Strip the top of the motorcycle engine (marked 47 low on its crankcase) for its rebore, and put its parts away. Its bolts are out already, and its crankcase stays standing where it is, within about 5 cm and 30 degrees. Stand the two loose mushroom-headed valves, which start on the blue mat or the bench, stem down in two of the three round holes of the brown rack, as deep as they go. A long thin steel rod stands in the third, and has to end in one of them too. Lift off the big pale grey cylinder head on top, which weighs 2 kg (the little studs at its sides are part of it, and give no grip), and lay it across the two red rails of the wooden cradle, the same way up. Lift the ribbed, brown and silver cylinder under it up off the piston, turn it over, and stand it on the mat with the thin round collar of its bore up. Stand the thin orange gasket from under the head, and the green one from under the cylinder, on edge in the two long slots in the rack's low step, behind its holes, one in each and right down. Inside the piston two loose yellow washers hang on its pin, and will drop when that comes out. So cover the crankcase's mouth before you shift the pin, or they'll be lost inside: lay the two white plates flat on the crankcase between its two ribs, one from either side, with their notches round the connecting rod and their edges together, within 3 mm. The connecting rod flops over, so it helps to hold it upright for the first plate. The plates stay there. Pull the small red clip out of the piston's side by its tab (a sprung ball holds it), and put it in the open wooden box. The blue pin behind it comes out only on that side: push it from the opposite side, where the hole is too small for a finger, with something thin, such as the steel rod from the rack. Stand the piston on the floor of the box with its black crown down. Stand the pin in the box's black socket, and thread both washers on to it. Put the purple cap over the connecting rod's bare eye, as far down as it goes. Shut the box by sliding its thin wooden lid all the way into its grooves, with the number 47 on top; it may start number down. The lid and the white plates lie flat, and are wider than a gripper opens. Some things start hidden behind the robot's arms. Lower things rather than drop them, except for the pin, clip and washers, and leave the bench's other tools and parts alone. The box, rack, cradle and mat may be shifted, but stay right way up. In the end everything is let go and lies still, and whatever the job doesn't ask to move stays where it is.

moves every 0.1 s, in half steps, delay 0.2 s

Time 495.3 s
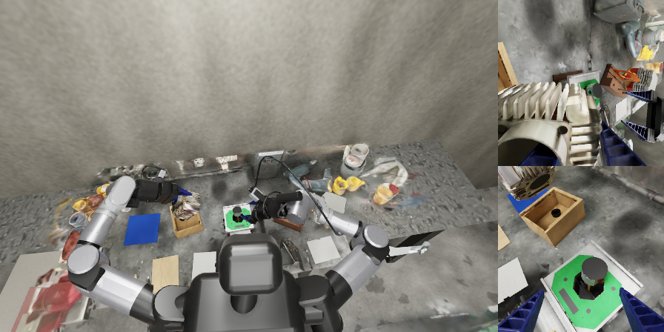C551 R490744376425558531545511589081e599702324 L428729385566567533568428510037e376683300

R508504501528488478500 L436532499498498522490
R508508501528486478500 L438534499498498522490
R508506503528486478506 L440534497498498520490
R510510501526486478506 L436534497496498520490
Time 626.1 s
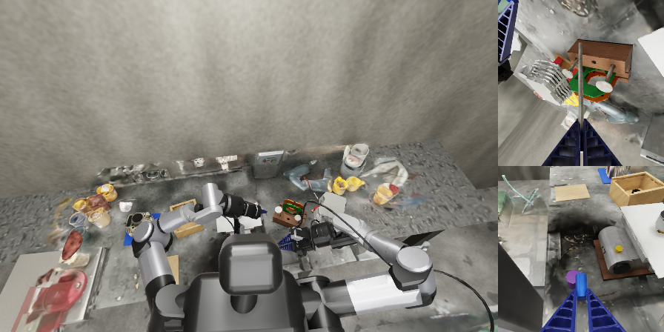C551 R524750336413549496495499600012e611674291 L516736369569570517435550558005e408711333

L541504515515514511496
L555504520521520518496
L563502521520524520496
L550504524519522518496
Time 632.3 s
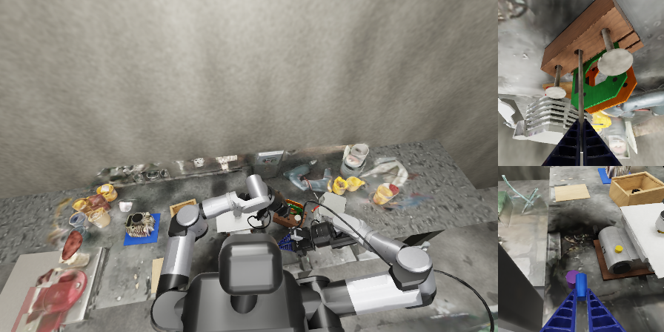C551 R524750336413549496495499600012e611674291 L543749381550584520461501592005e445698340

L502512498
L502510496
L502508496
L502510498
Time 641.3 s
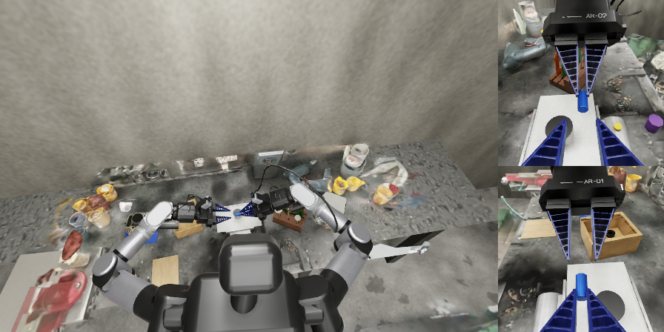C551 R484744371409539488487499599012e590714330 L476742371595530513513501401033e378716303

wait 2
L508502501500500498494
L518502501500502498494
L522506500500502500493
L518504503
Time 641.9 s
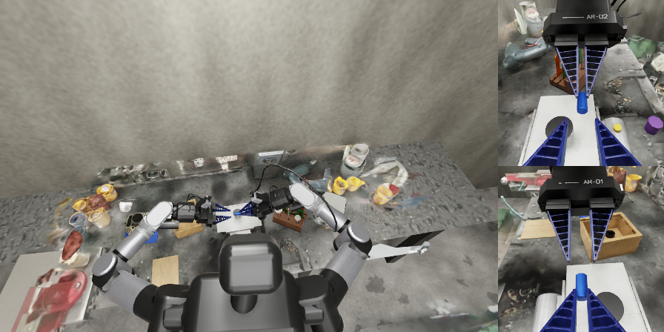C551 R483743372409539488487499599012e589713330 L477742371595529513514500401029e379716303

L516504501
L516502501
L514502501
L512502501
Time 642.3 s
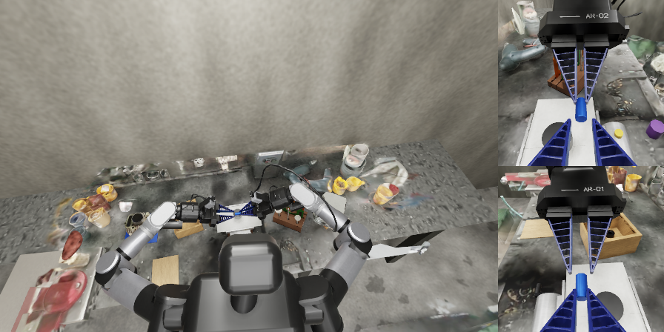C551 R483743372409540488487499599012e589713330 L480743371595529513513500401024e380717305

L512502501
L512502499
L508502499
L504500500500500500476
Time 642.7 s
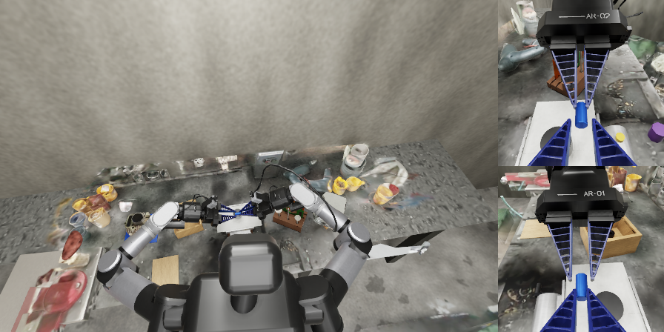C551 R483743372409540488487499599012e589713330 L482743372595529513513500401024e381718306

L502500500500500500476
L502500498500502500489
L502500498500502500489
L502500500500500500489
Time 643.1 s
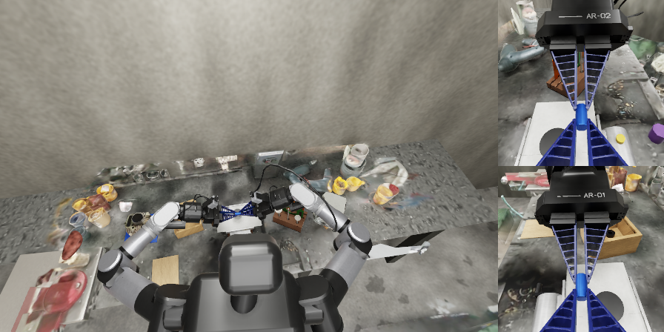C551 R483743372409540488487499599012e589713330 L482744372595529513514500401013e381718306

L502500498
hold
hold
hold
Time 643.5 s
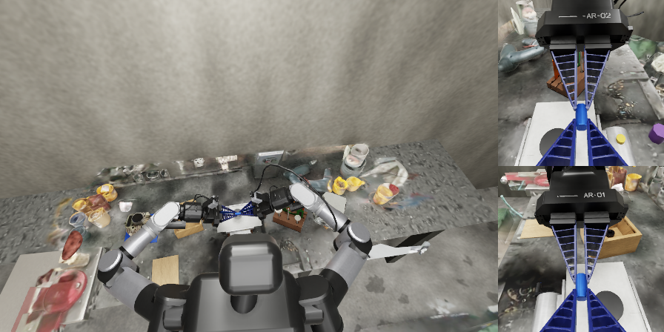C551 R483744372409540488487499599012e589713330 L483744372595529513514500401013e381718306

R498500500500500500514
hold
R498500500500500500496
R500502498500498500488 L498500504
R500502500500498500493
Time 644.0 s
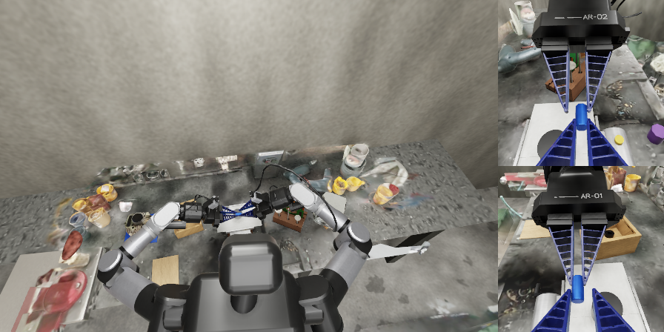C551 R483743372409540488487499599021e589713330 L483743371595529512513500401013e381718306

hold
hold
hold
R502500502500502500511
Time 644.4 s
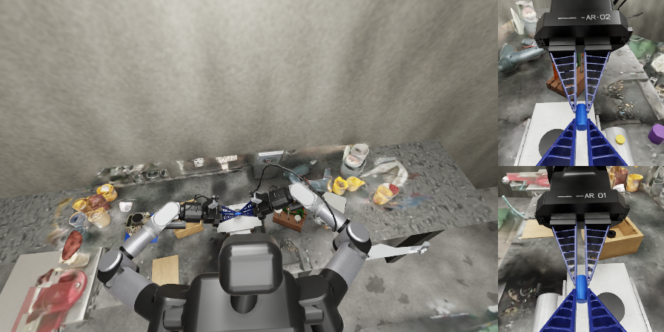C551 R483744372409540487486499599013e589713330 L483744372595529513514500401013e381718306

R502500502500502500511
R500500498500500500506
R498500496
R498500496
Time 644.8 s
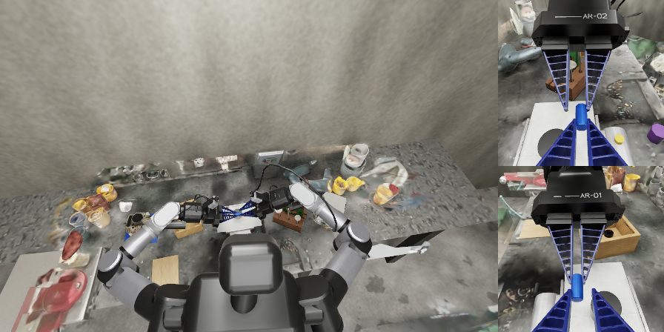C551 R483744372409540489487499599023e589713330 L483744371595529512513499401013e381717306

hold
R516492499500500500506 L481504513501500510490
R534486503500500500506 L462506523500500522490
R521492508501500492508 L463508537499500532490
R501504508503500484505 L474510544499500536490
R491506507506498480506 L477510542501502538490
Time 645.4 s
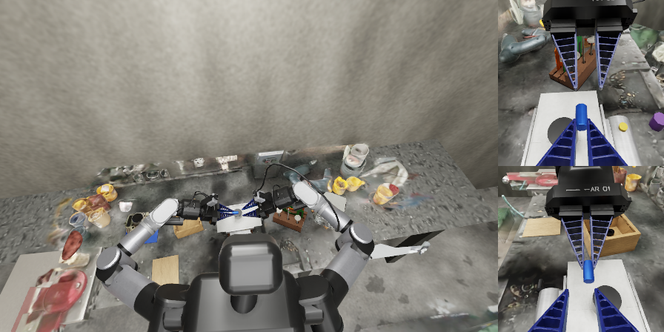C551 R487742372409541488487499599030e590712330 L478745374591539512513500401013e381713309

R492508505504498480500 L475512538501502538490
R492508505504498480507 L469512534503504536490
R492510505504498480505 L464514529505506537490
R492508505504500480506 L456516525505506537490
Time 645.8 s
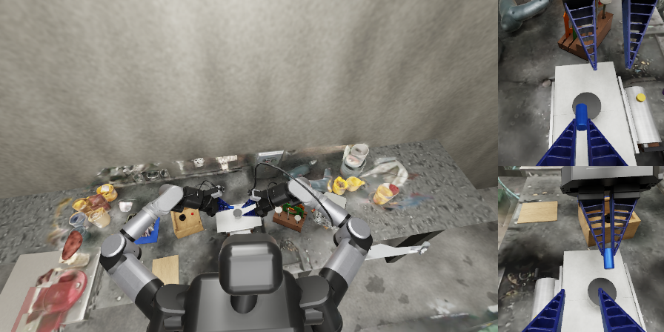C551 R486744374416553489486499599037e587707333 L473747382577563511511504401013e386704317

R493508507504500478500 L452518518507508537490
R494508506504498478507 L447520514507510537490
R491508507504498480505 L445520510507512535490
R493508507504498480507 L439522505507512535490
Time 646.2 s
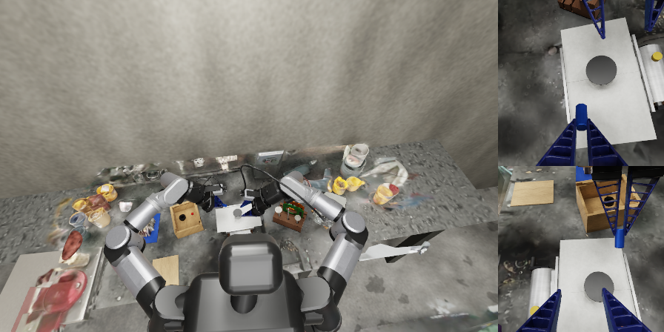C551 R485746375425565490485499599045e583702337 L463751387558581511504511401013e391697322

R493508507504500480500 L436524501509512535490
R493506507504500480506 L432524499509514533490
R493508507504498480500 L430524494507514533490
R496504506503500488500 L456514495504508520490e496474494
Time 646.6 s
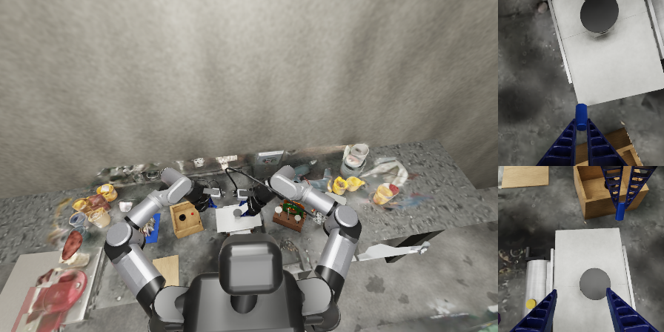C551 R484748376434574491485498599053e577698340 L452755388540591512494516401013e392694323

R498504506503500488500 L456514495504510520490e495470492
R498506506503500484500e469466508 L436518495506514529490
R494502504503500488500e475468506 L450516494504510520490
R498504506503500486500 L452514494502508520490
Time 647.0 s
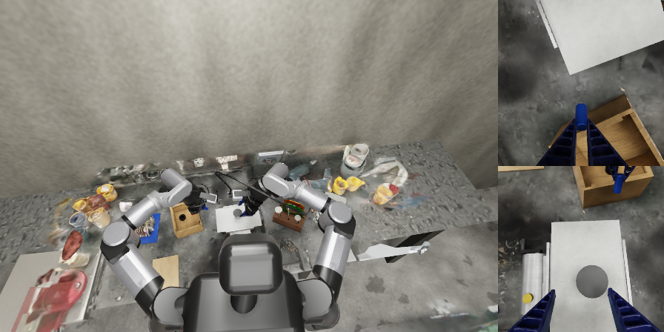C551 R483749378444582492484498599057e570694342 L439759387521597514481518404013e391689321

R498508506501500484500 L436520495504512528490
R496504506501500488500 L450516494502510522490
R497506508503500486505 L450514494500510522490e500478494
R497508508503500482505e460466503 L434516497502512528490e502476496
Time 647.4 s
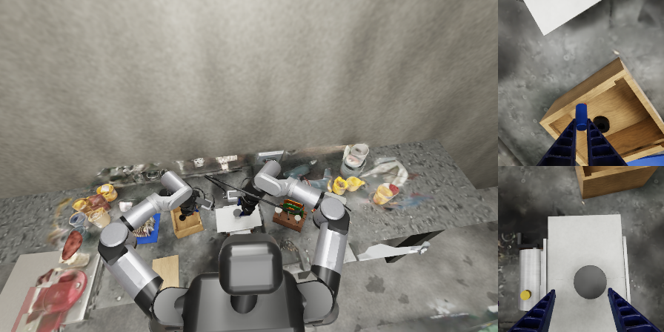C551 R482750378451587493483498599057e565689344 L429762386507599515472517405013e390688320

R496502504503500488500e468466499 L448512500500508522490
R497502508503500486500 L454512504496510522490
R497508508501500482500 L441512511496512530490
R496504506503500488500 L459510505496506520490
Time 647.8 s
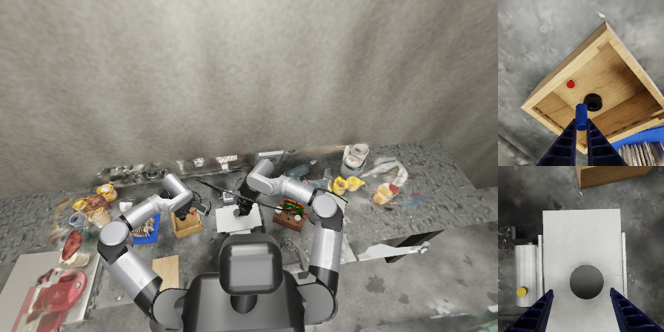C551 R482752379461592495483498599061e558684344 L417765386491598516462511408013e390685320

R497504508503500488500 L476520504497504514490e517490513
R497506508503500484500e456474496 L473528508495506516490e523490516
R496502506503500488500e462470493 L475524506495504512490
R501498508502500494500 L488522505
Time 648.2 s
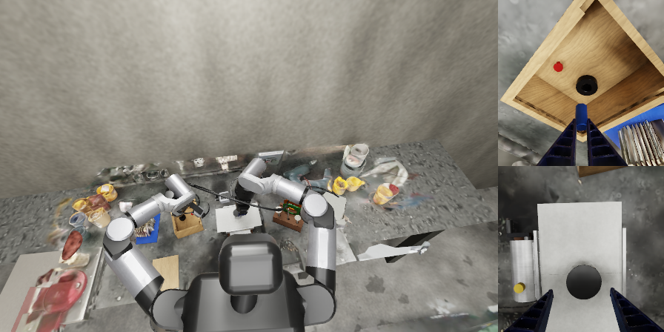C551 R481753380471595495482499598061e551683345 L409769387478596514456503410013e393685322

R502500504 L496524502
L498528498
L496522498e508494505
L496518498e508492505
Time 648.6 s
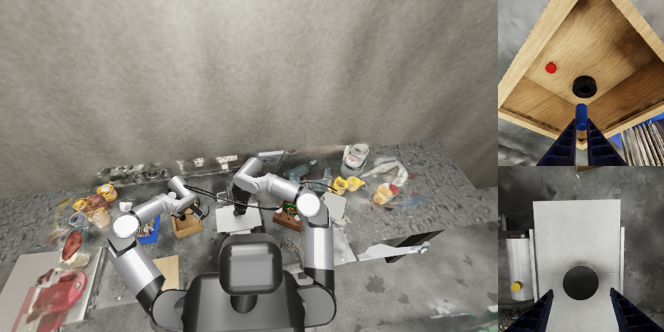C551 R480753381474597496482499598061e546680344 L407773388475596513455501411013e395686324

Re496484496 L496510502
Re496482496 L500510502
R504498504 L498512500
L496514498
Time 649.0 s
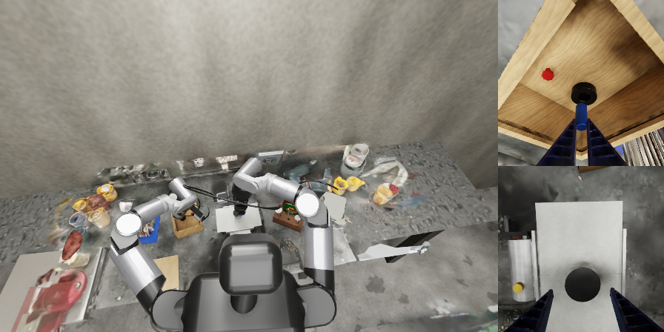C551 R480753381474597496482499598061e546679344 L407776388475596513455500411013e396685325

L496514498
L498510500
L498504500
hold
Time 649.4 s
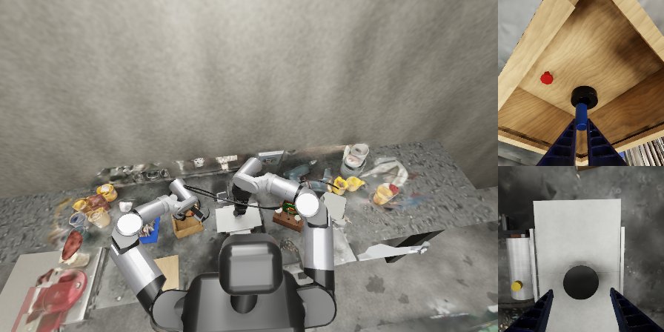C551 R481753381474597496482499598061e546678344 L407778388475596513455500410013e396686325

hold
hold
hold
hold
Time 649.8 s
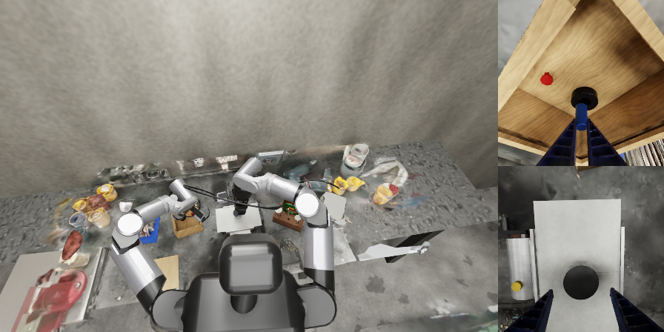C551 R481753381474597496482499598061e546678343 L407778388475596513455500410013e396686325

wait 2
L496504498498502500490
L494508498496502498490
L494508498496500496490
L496506500496500496490
L498504500
L502504502
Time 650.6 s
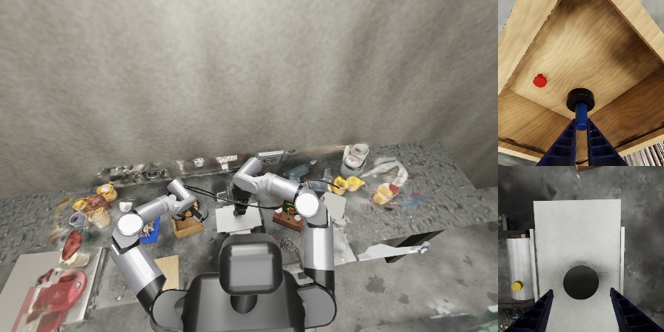C551 R481753381474597496482499598061e546677343 L406780387476596511454498411013e396687325

L504506502
L504508502
L502510500
L500510500
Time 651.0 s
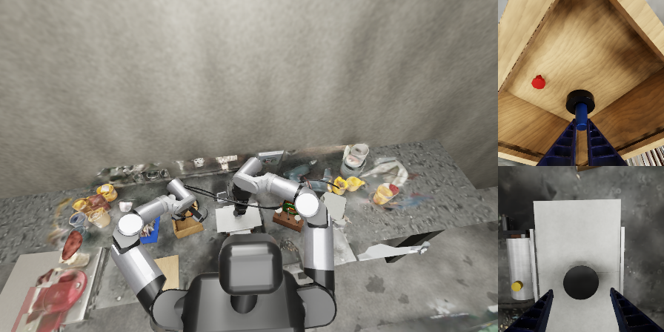C551 R481753381474597496482499598061e546677343 L406781387477597510454498411013e396688325

L500510500
L500508500
L500508500
L500508500
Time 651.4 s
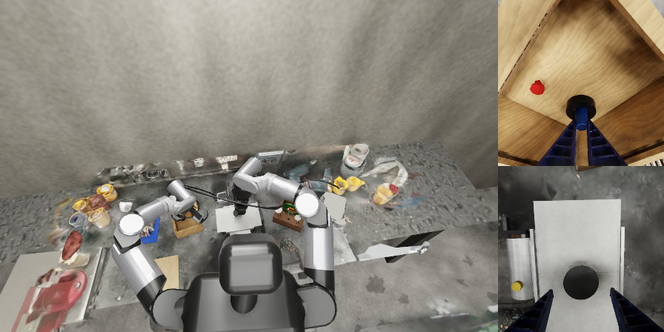C551 R481753381474597496482499598061e546677343 L406783388477597510454498411013e396689325

L500500500
hold
L500498500
L500498498
L502496498
L502496498
L500496500
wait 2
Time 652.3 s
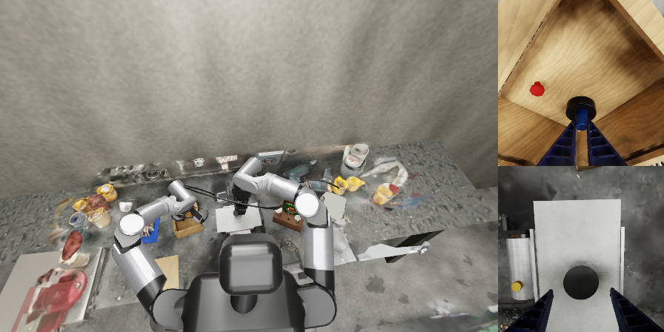C551 R481753381474597496482499598061e546678344 L406783387477597510454498411013e396689326

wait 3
R498510498 L502498500500500500514
R498520498 L502498500500500500510
R500536498500500500494 L502480498500500500507
R502544498498500498494 L504464498
R502542496 L506460502
R500526500 L506478502
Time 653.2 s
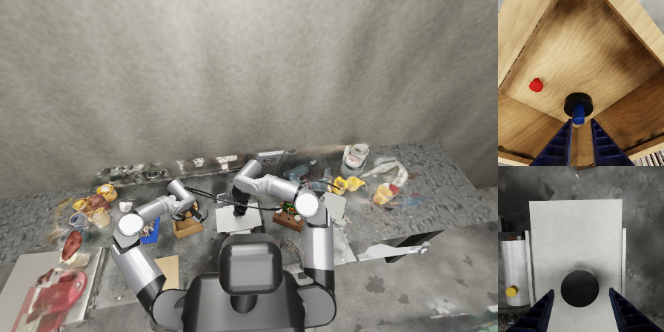C551 R480757381474596497482499598058e546679344 L406780387476597510455498411022e396687325

R502510500500502500460 L504482500
R500504500500502500460 L502482498
R502504500500500500460 L504480502
R502504500500500500460 L504484500
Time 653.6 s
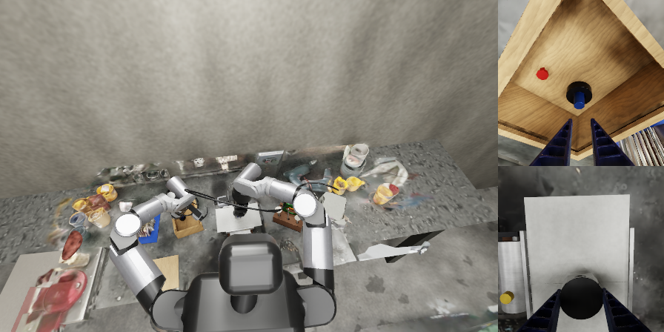C551 R480761381474597496482499598044e545681344 L406775387476597510455498411022e395685324

R502504500500500500460 L504488500
L502490500
Re496492498 L502490500
Re496492498 L502488502
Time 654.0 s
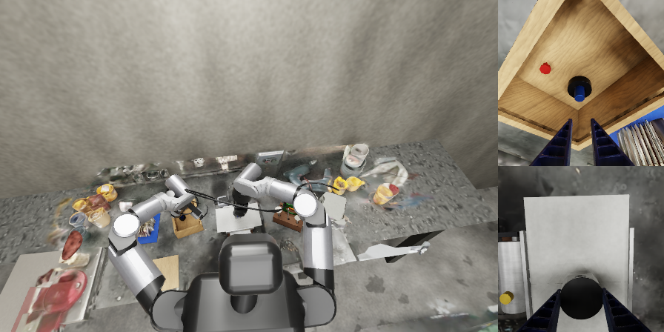C551 R480761381474596496482499598044e546681344 L407772387476597510455498411022e395683324

L504488502e506484498
L502494502e506486500
hold
hold
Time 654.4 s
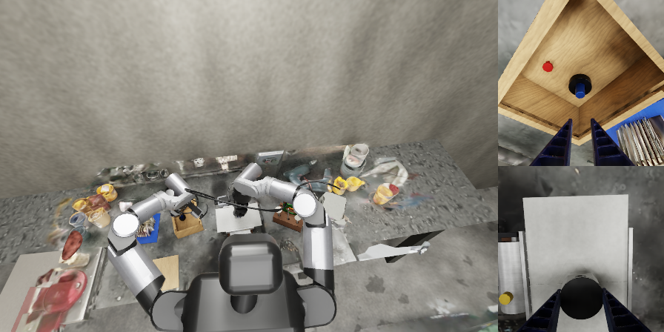C551 R480761381474596496483499598044e545680344 L407770387477597510455498411022e395682323

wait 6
R502494498
R502484498
R502472500
R502466502
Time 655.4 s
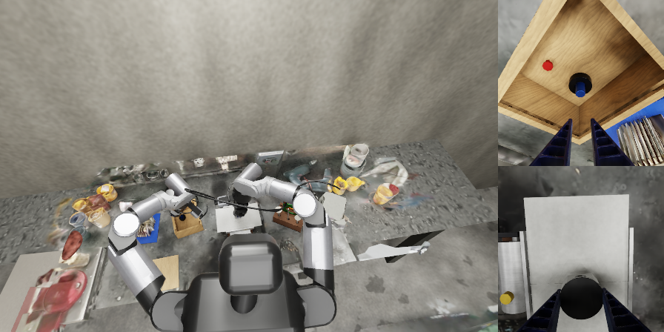C551 R480761381474596496483499598044e545680344 L407770387477597510454498411022e396681324

R502460504
R498454502
R496468502
R496488502
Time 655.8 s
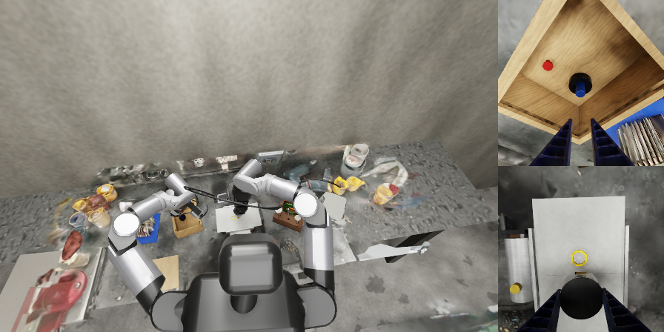C551 R481755380475597496482500598044e545677343 L407770387477597510454498411022e396681324

hold
R498498500
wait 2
R496484496499500510490 L517490493503508486500
R493470491496500522490 L531480488506516472500
R495468490496500526490 L535474485507518466505
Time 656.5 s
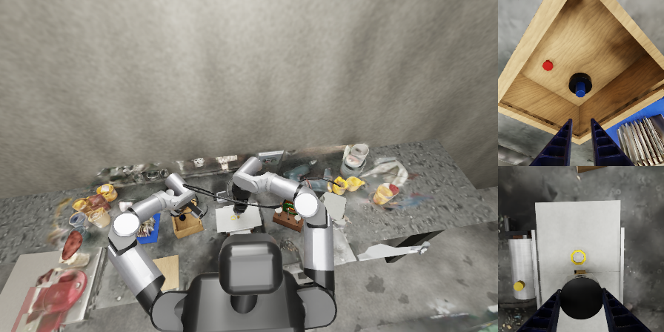C551 R480751381473596496483499598044e546676343 L408770387479597511453499412022e395681322

R495472488494500524490 L537476483507518466505
R495472486494498524490 L537476485509516467507
R495474488496500526490 L535476485509516467500
R495476488496500526490 L535476485511518467505
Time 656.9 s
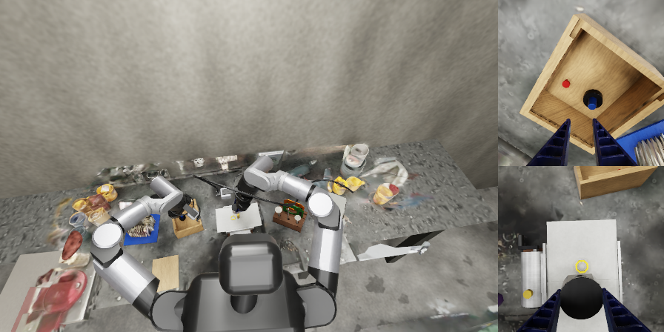C551 R479745379457590493483499598044e556676342 L415765384504598517444516419027e386679313

R495478486494498524490 L533476485511516469500
R495478488494500524490 L535476483511516469505
R495480488494500526490 L535476485513516467500
R495482488496500526490 L531476484513514467506
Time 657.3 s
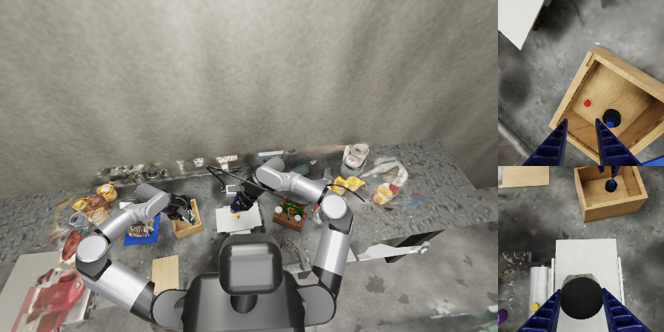C551 R477739377441580490483499598044e566678341 L424759381530593522440536429032e379680304

R497482488496500524490 L531476482513514469500
R495482486494500524490 L533476485513514469505
R495482488494500526490 L533476485515514469500
R497486488494500526490 L529478484515512469505
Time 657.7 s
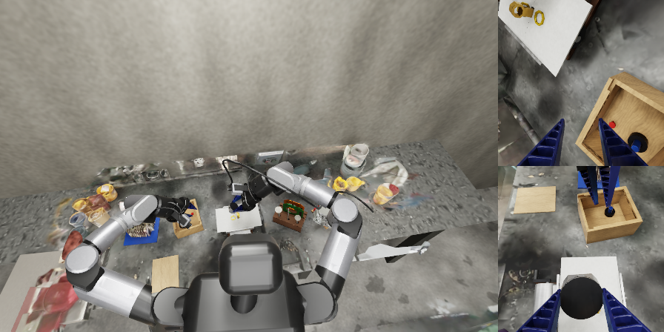C551 R476734374427567488483499599044e574682339 L432753378554580525443557441039e375681296

R497486488494500524490 L530478482515512469500
R495486488494500524490 L531478482515512469505
R495486490496500526490 L531478484515512469500
R497490490496500526490 L529476484517512469500
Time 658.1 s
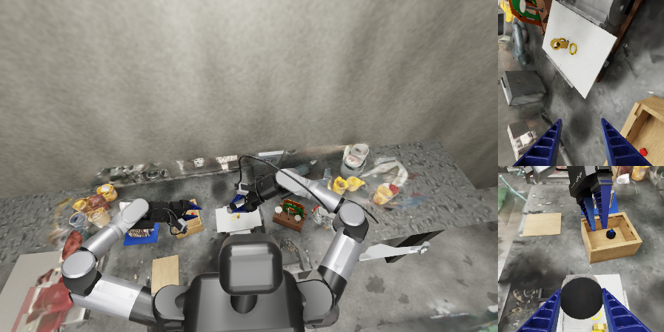C551 R475731372416552486483499599044e581689337 L440748375574561527454576454044e373683292

R497490488494500524490 L530478482517510469500
R497490488494500524490 L531478482517510469500
R497490488494500526490 L533478483517510469500
R497494488494500526490 L533478483517508469500
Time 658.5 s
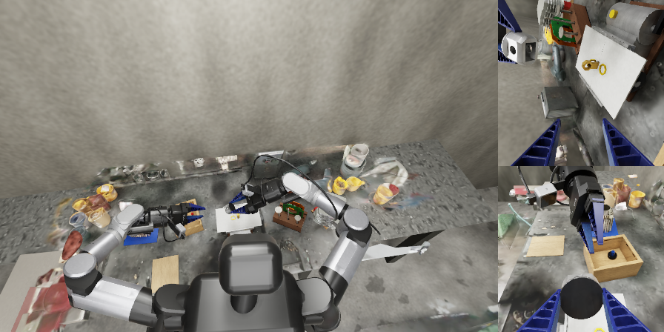C551 R474728370408536484483499598044e585696335 L447742372588539527470590469046e372687291

R495496488494500526490 L533478483517508469500
R495498488494500526490 L533476483517508467500e499554508
R497498490494500524490 L531474484519508467500e501560508
R498500494495500514490 L517486491512504481500
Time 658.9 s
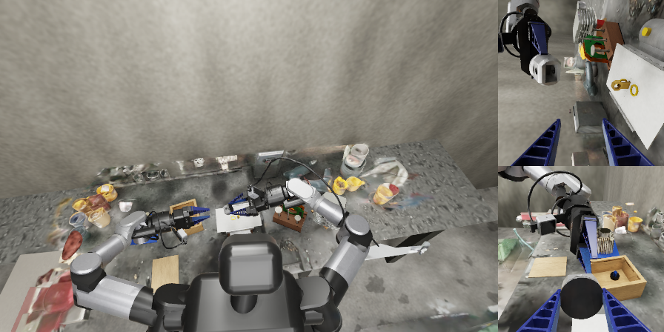C551 R473726368403517483483499599044e588705333 L454736369596514524490598484046e372694293

R498500494495500512490 L515488491509502483500
R496498494497500516490 L519482489512502479500
R499502492497500516490 L521486488510504481500
R500500496497500508490 L510490495507502489500
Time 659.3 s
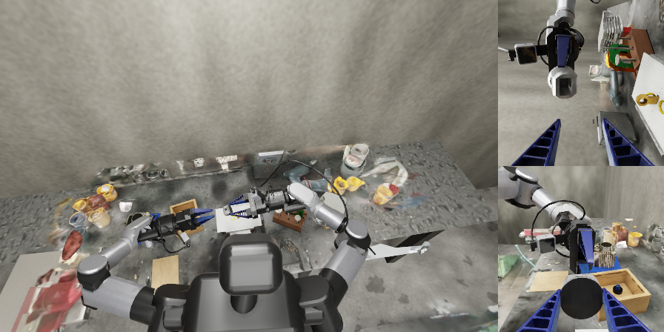C551 R473725367402505483483499599044e588712331 L459732366597495522506600494046e372703294

L506492496505502490500
L508490495505502490500
L508490495507500491500
L508490495507500491500
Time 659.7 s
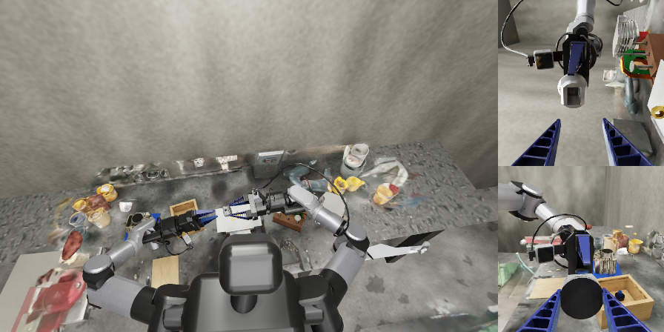C551 R473725366401500483483499599044e588715330 L461730365597485519515599499046e373708296

L508492495505502490500
L506492494503502492500
L504494496505500492500
L506494496505500492500
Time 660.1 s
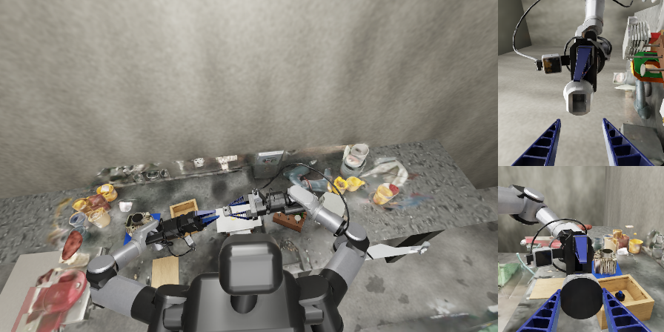C551 R472725366401500483483500599044e588715330 L463728364596478518521598503046e374711297

L502496498
hold
hold
hold
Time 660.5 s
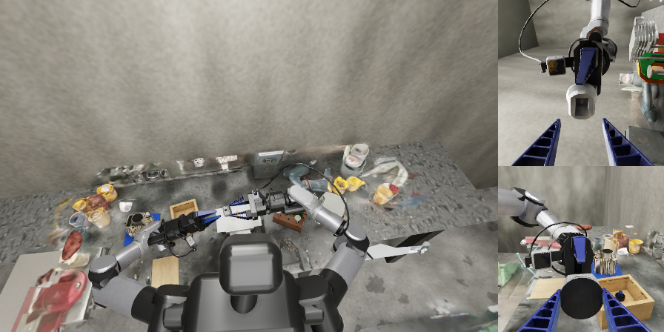C551 R472725366401500483483500599044e588715330 L464728364595475518525597505046e375713297

hold
L508498501
L516498503
L526494504
L528490504
L524490502
